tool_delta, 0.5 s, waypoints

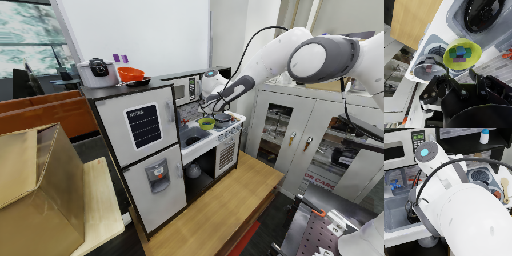R 97 392 889, 3 88 48, -98 -6 18, 63. Camera 479, -3 48 88, 100 5 0

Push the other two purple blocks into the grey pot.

R502513511498496498499
